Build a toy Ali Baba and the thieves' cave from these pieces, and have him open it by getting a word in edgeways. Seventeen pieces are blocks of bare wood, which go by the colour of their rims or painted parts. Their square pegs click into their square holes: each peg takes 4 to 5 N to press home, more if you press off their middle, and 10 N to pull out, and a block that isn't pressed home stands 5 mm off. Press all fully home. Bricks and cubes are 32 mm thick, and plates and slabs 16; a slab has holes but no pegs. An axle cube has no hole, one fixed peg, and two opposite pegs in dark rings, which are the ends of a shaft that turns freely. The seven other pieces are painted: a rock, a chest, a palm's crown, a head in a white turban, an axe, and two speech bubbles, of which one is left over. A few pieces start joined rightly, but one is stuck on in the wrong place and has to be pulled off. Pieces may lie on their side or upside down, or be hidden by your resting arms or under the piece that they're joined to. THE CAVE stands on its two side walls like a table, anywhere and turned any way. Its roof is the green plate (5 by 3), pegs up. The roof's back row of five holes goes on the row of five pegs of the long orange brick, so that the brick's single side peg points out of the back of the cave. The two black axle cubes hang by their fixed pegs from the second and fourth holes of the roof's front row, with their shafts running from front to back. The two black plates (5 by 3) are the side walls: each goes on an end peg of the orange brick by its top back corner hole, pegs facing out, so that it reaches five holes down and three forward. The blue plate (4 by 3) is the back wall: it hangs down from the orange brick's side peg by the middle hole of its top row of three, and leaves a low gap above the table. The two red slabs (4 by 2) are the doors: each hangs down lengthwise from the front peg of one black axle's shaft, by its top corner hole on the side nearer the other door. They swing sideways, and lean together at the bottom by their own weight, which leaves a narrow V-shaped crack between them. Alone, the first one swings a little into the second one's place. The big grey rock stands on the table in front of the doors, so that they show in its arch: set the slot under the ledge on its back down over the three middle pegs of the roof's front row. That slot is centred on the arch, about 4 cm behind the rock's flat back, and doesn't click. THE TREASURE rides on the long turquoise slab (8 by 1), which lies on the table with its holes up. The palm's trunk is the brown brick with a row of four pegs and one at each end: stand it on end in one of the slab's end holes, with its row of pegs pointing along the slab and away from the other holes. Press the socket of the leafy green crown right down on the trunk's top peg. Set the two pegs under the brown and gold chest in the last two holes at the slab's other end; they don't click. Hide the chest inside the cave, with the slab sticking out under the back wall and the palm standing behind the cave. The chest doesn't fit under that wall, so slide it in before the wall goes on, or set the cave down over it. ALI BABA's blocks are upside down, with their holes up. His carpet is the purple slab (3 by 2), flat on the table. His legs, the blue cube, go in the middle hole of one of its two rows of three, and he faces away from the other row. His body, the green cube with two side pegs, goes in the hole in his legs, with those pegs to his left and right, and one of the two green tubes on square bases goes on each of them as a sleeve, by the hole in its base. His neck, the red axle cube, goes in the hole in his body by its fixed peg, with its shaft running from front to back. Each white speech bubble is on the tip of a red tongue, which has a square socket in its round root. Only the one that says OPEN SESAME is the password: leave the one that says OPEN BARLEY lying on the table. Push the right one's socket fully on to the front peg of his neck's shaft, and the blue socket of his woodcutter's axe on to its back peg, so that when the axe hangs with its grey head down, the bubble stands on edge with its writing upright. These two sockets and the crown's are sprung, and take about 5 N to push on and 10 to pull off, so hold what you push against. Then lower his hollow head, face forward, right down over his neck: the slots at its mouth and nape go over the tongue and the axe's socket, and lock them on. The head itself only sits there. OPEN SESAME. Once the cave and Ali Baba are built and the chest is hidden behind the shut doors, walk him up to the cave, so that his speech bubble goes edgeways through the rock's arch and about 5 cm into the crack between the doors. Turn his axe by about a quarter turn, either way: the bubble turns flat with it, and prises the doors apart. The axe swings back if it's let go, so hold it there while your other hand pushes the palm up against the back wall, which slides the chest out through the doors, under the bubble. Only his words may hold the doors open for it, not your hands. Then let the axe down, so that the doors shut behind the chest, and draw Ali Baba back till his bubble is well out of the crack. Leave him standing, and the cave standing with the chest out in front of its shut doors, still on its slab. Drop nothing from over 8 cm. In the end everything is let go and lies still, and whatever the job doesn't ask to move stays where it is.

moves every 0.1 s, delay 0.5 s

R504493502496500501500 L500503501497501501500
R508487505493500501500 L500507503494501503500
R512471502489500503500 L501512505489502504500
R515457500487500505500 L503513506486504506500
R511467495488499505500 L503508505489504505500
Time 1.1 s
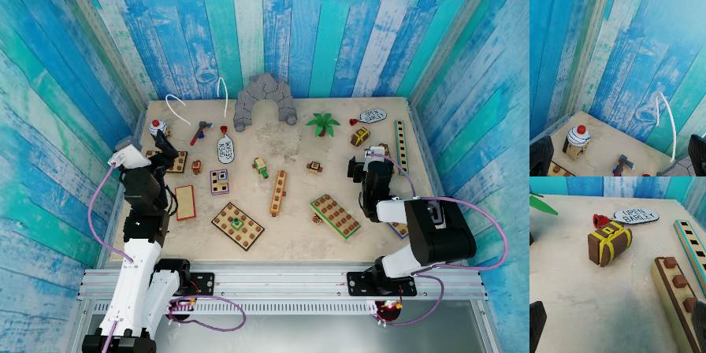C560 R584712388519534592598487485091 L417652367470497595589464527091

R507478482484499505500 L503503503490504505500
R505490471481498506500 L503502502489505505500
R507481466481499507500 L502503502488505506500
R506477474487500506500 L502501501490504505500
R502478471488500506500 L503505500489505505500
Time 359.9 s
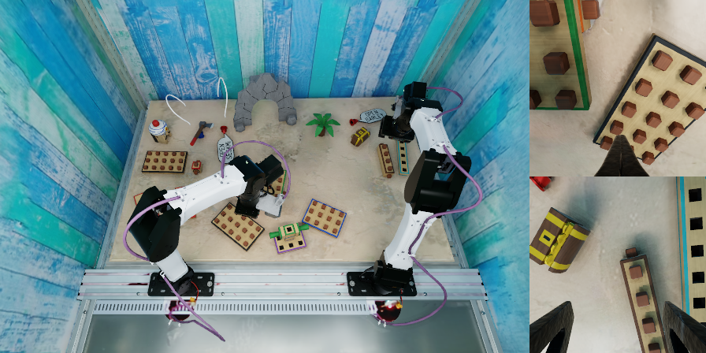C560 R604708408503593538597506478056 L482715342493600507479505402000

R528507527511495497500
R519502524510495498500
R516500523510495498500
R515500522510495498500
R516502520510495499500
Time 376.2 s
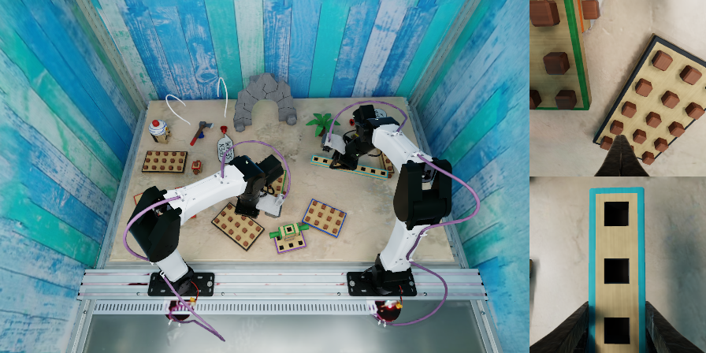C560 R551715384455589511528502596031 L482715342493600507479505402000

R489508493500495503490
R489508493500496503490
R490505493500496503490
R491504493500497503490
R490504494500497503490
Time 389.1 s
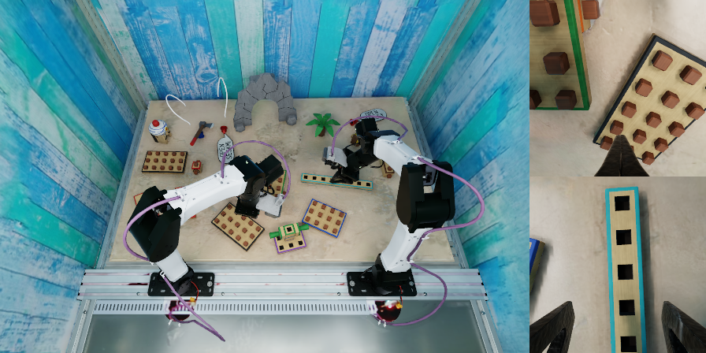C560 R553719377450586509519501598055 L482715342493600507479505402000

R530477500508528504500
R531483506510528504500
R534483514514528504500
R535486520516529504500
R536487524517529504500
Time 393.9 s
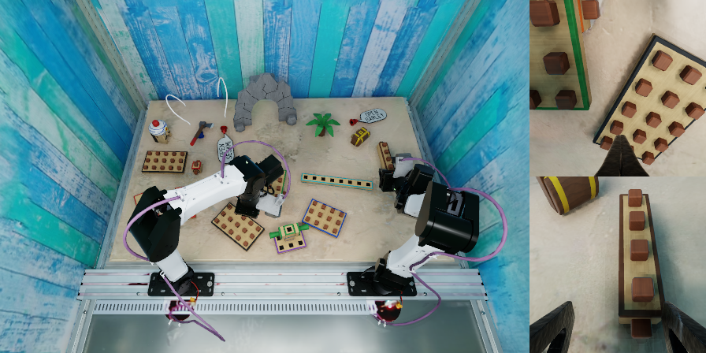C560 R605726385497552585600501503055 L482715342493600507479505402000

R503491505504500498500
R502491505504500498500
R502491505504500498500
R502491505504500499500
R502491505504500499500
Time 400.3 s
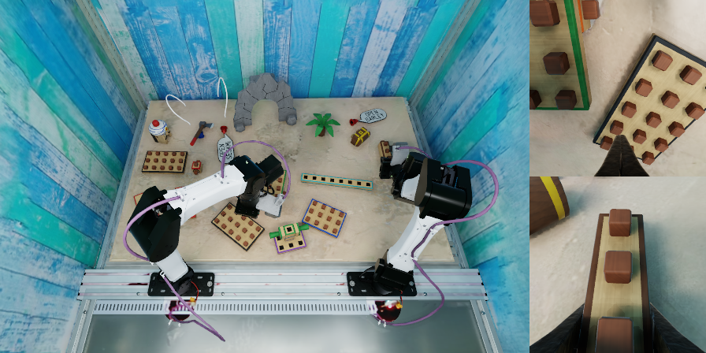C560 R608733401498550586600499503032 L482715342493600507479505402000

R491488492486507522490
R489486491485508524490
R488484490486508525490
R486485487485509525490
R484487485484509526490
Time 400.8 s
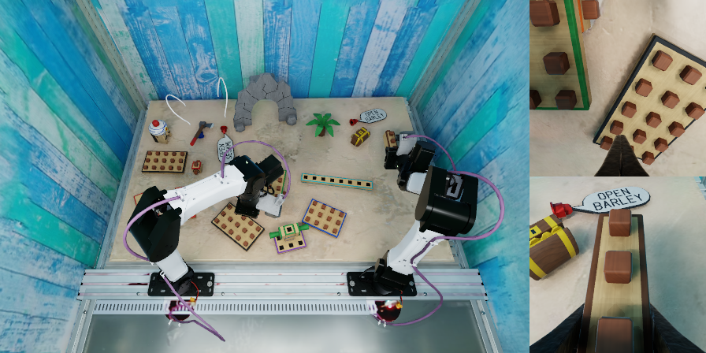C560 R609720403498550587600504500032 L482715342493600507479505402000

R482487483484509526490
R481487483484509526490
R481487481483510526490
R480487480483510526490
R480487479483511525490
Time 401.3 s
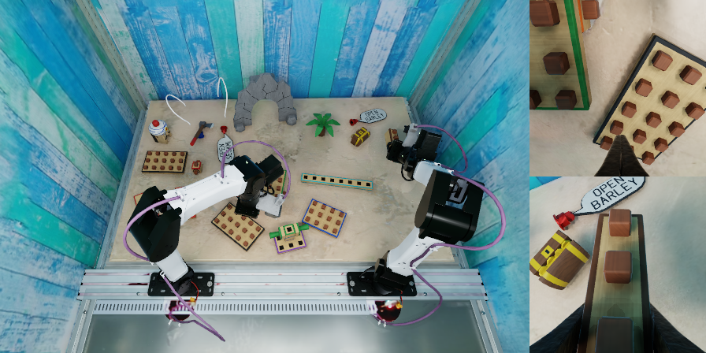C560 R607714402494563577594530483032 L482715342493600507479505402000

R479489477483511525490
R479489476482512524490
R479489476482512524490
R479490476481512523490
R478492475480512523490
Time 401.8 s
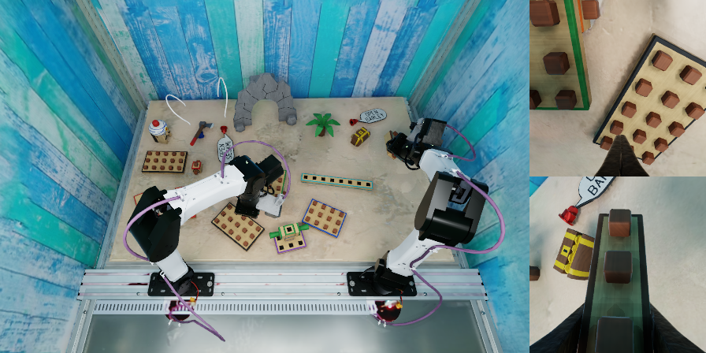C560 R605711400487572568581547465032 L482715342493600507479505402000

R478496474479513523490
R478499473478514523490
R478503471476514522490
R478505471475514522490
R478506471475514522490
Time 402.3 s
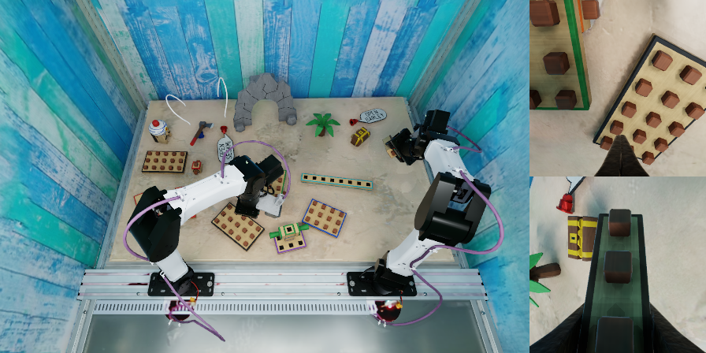C560 R600706395479580556558556441032 L482715342493600507479505402000

R478506470474515522490
R478506469474515521490
R477505469473515520490
R477506468473515520490
R477505468473516519490
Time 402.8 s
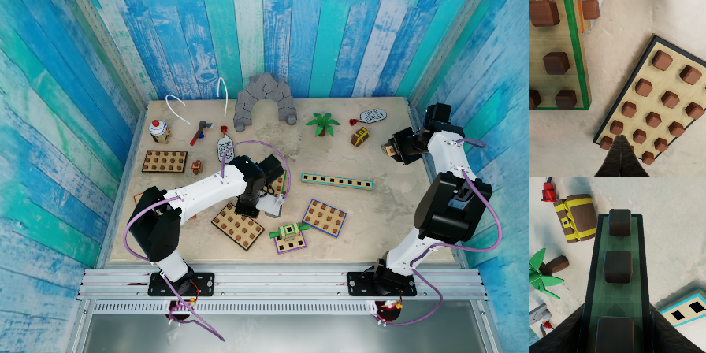C560 R596703389472586544534551421032 L482715342493600507479505402000

R478506468473516518490
R478505468473515517490
R479504470475513516490
R480504470476512515490
R481504472479510514490
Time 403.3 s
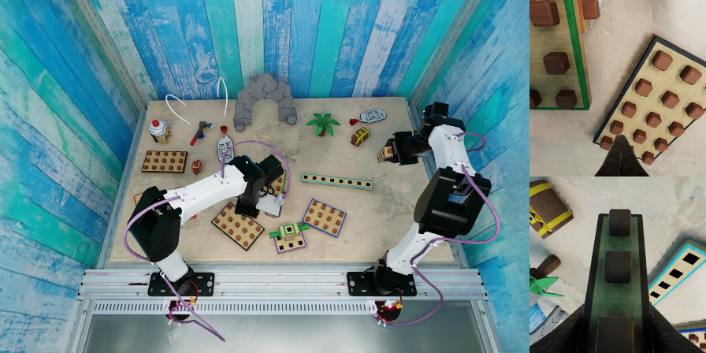C560 R593704384466589531513537408032 L482715342493600507479505402000

R482504474480509513490
R484502477484506511490
R486504480487504509490
R487506482489502508490
R487509483490501508490
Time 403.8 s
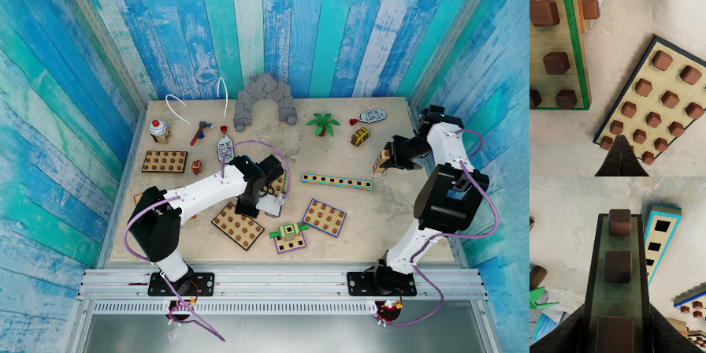C560 R590706379459589519493517402032 L482715342493600507479505402000

R487510483490501508490
R488510482490501508490
R488509483491500508490
R488508483491500508490
R488508484492500508490
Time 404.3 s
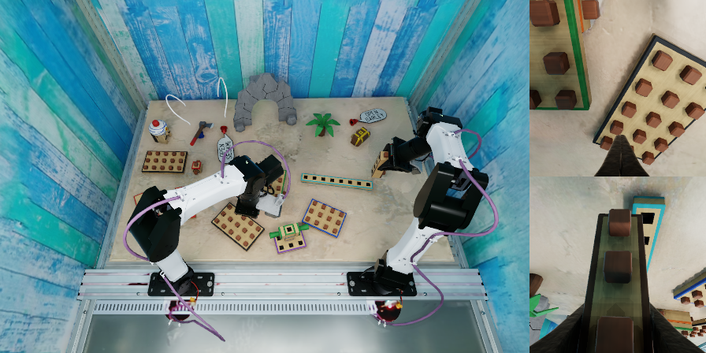C560 R588707377457589515486510401032 L482715342493600507479505402000

R488508484492500508490
R489507484492500508490
R489506484492500507490
R489506484492500507490
R489506484492500507490
R489506484492500507490
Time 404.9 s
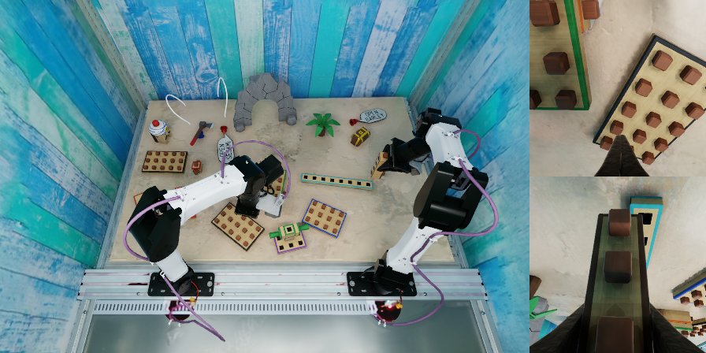C560 R588708377457589514486509401032 L482715342493600507479505402000

R489506484491500507490
R490505485492500507490
R492503487493500505490
R493502488494500504490
R494502488494500504490
R494502488494500504490
R494502488494500504490
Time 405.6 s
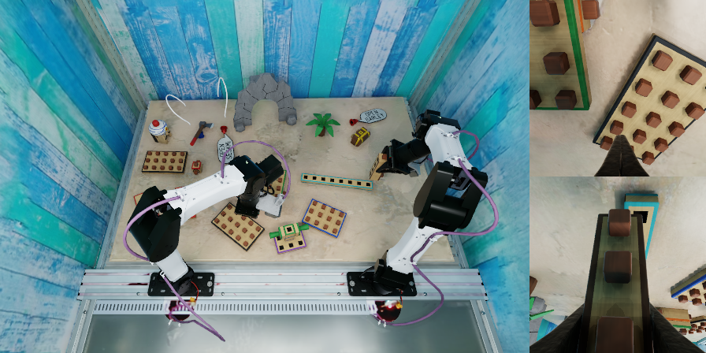C560 R587709376455588512486507401032 L482715342493600507479505402000

R494502488494500504490
R494502488494500504490
R495501490495500503490
R496501492496500503490
R496501492496500502490
R496501492496500502490
R497501492496500502490
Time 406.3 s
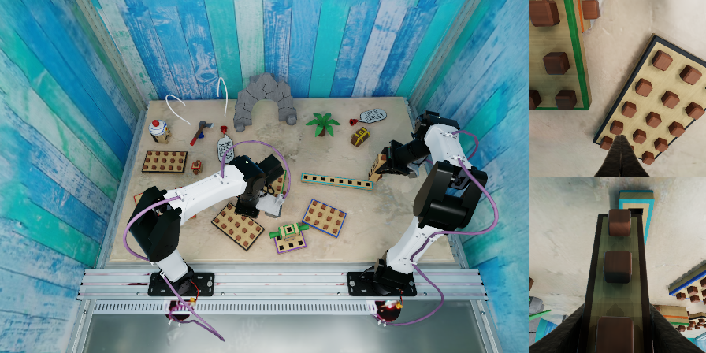C560 R586709375453588511485505401032 L482715342493600507479505402000

R497501493496500502490
R497501493496500502490
R497501493496500502490
R497501493497500502490
R497500493497500502490
R497500494497500502490
R497500494497500502490
R498500495
R498500495
R498500496
R498500496
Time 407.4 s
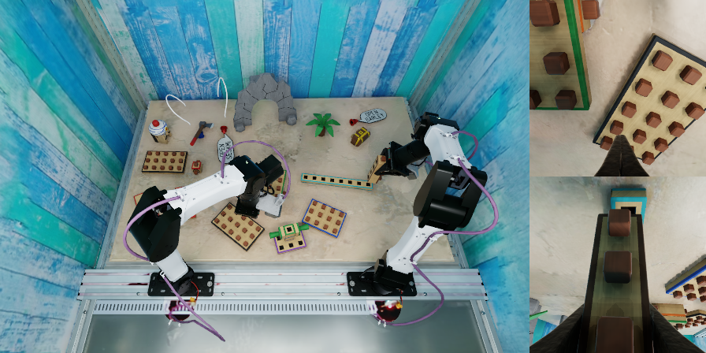C560 R586709374453587510485503401032 L482715342493600507479505402000

R498500496
R498500496
R498500496
R498500496
R499500496
R499500497
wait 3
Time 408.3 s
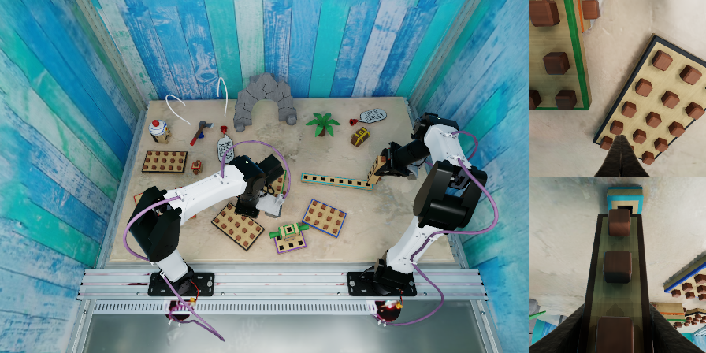C560 R586709374452587509485502401032 L482715342493600507479505402000

R500502500501500501490
R499504501502501501490
R500506502
R501506505504501501490
R503504508505501500490
R503504508505501500490
R504502508505501499490
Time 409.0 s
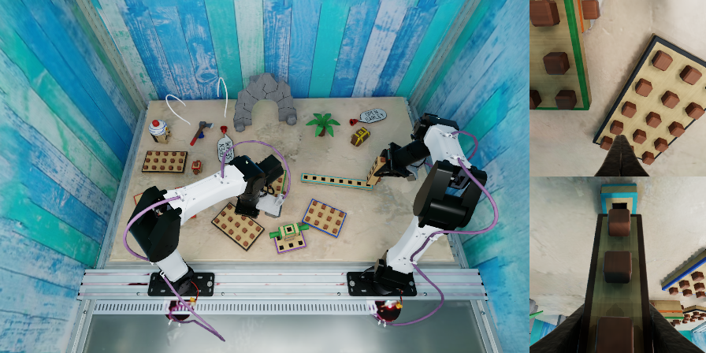C560 R585710372450586507485499401031 L482715342493600507479505402000

R504501508504501499490
R505500507504501499490
R505500507504501499490
R505500507504501499490
R504500507504501499490
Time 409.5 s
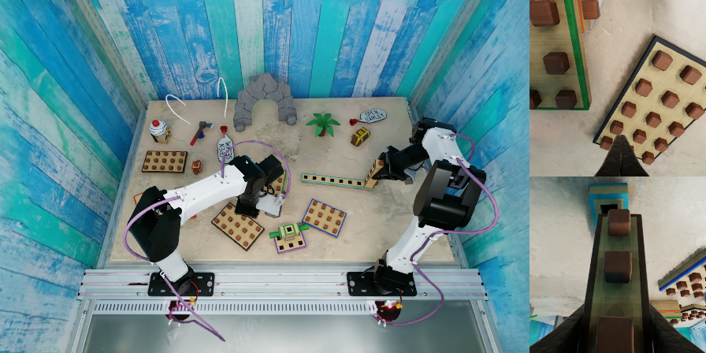C560 R584712372449586507485499401031 L482715342493600507479505402000

R504500507504501499490
R504500507504501499490
R505500506504501499490
R505500506503501499490
R504500505503501499490
R503499505503501499490
R503499505
R503499504
R503499504
R503499504
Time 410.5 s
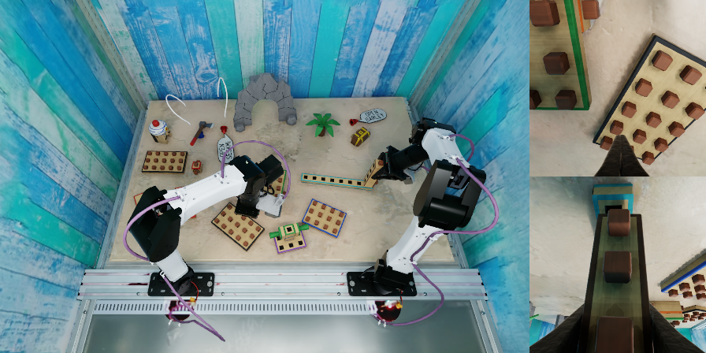C560 R584712372449585508485500401031 L482715342493600507479505402000

R503499504
R503499504
R503499504
R503498504
R503498504
R503498504
R503498504
R503498504
R503498504
R502498504
R502498503
R501498502
R501498501
R501498501
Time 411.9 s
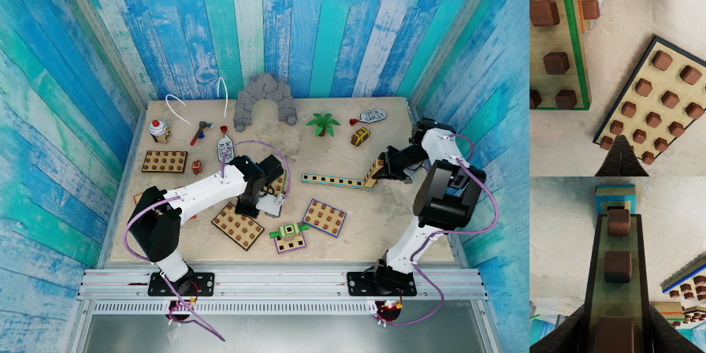C560 R584713373449586509485501401031 L482715342493600507479505402000

R501498501
R501498501
R501498501
R501498501
R501498501
R501498500
hold
R501498500
R501498500
hold
hold
hold
R501498500
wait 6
R501498500
R503499499
R503499499
R502499499
hold
hold
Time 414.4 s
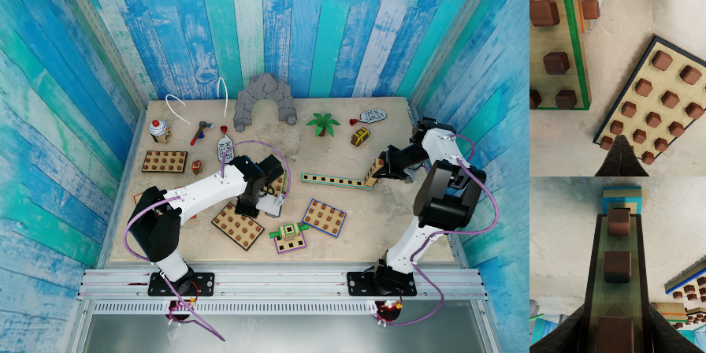C560 R585712373449586510484502401031 L482715342493600507479505402000

hold
R499500500499499500490
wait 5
R500502500
R500504499498499500490
R500506499497499501490
R500508499497500501490
R500509500496500501490
R499511499496499501490
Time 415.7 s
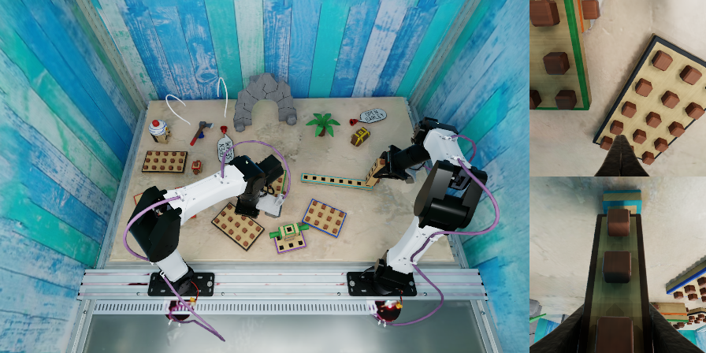C560 R585712373449586511483502401031 L482715342493600507479505402000

R500511499496499501490
R500509499497500501490
R500508499
R500507500
R500508499
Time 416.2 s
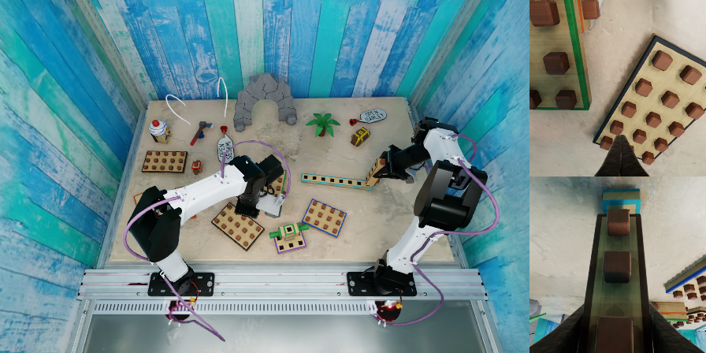C560 R585712373449586510483501401031 L482715342493600507479505402000

R500508499
R499507500
R499507500
R500507500
R500508499
R500507500
R500507500
R500507500
R500507500
R500507500
R500506500
R500505499
R500502500
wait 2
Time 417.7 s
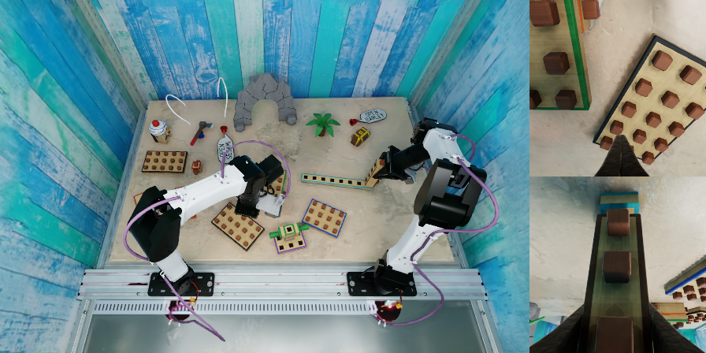C560 R585713373448585509483500401031 L482715342493600507479505402000

R501503499501500498490
R501505498
R501507496502500496490
R501509494502500495490
R502511493503500494490
R502512492502500493490
R503514492500500494490
R503516492498500494490
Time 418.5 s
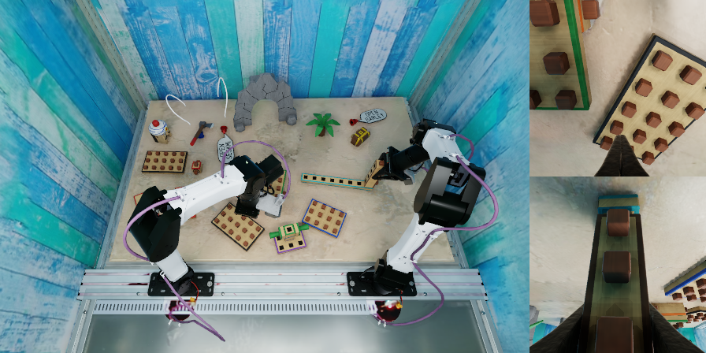C560 R585715373448585508483499401031 L482715342493600507479505402000

R504518491496500494490
R505520490496500494490
R505522489495500493490
R506525488494500493490
R506524489494500493490
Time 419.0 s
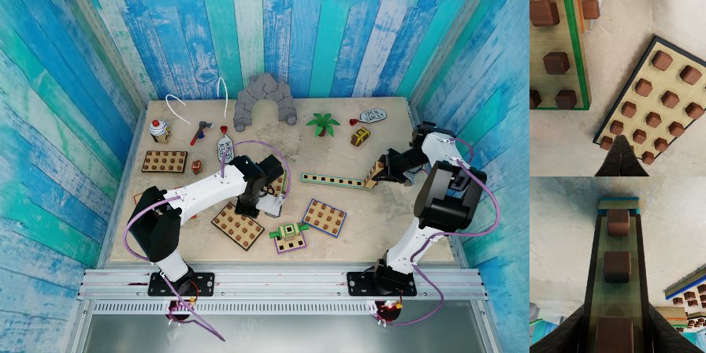C560 R585715372449585511483503401031 L482715342493600507479505402000

R506524489494500493490
R506524489494500493490
R506524489494500493490
R506524489494500493490
R506524489494500493490
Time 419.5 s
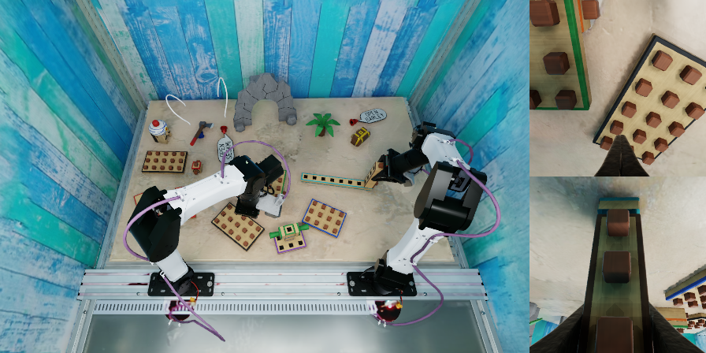C560 R585715372450585512483504401031 L482715342493600507479505402000

R506524489494500493490
R506524489494500493490
R506524489493500493490
R506524489493500493490
R506524489493500493490
R506524489494500493490
R504517492495500495490
R502509496497500497490
R501505498499500498490
R500500500500500500490
hold
hold
hold
R501502500
R501502500
R501502500
R501502500
R501502500
R501502500
R501502500
R501502500
R501502500
R501502500
R501502500
R501502500
R501502500
R501502500
R501502500
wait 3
R501503500498500499490
R501504500496500500490
R502505500495500500490
R503505500494500499490
R504507499493499498490
R505509499493499498490
R505511497494499497490
R506514496495499496490
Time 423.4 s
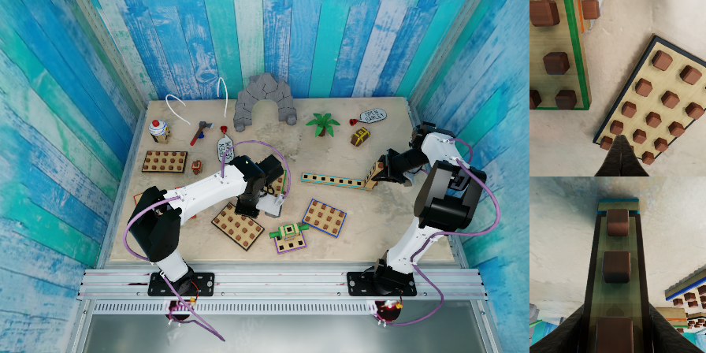C560 R585716373449585510483502401031 L482715342493600507479505402000

R506516495495499495490
R507518494494499494490
R506520494493499492490
R505522493492498489490
R506522495492498490490
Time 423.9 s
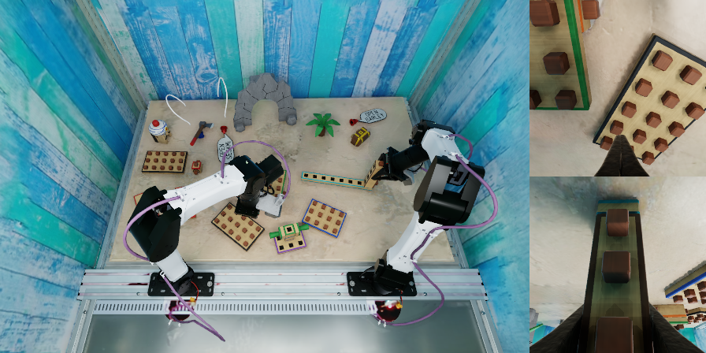C560 R585716373448585507483498401031 L482715342493600507479505402000

R507522496491499491490
R510522496492499494490
R511522496492499496490
R512522494494499497490
R512523493495499498490
R511523492497498498490
R511523491498498498490
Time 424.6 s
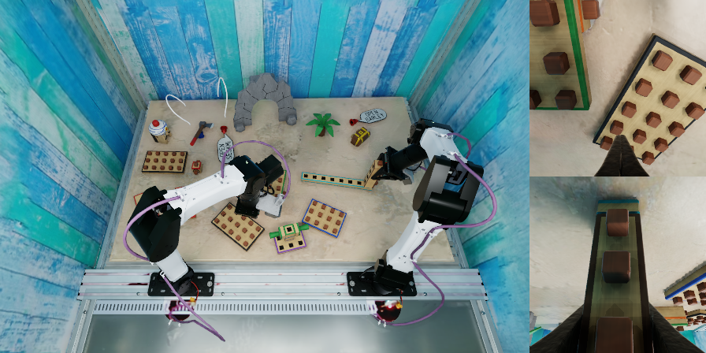C560 R585716374449586505484496401031 L482715342493600507479505402000

R509523489498499496490
R507523488498499495490
R506522488497499492490
R505523490496499491490
R504522491494499490490
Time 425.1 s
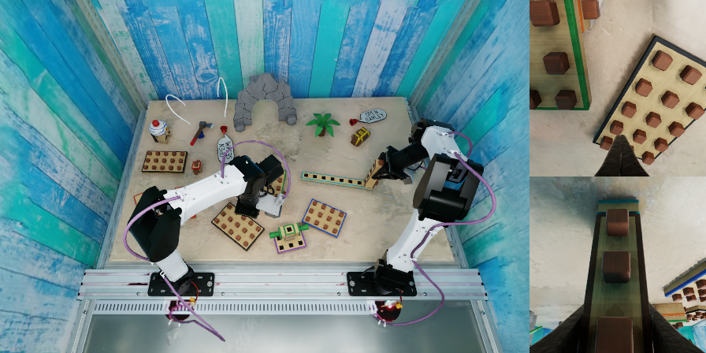C560 R586716374447584505484495401031 L482715342493600507479505402000

R504522492493499489490
R504522493491499489490
R505521494490499489490
R508521494492500492490
R511522494493500496490
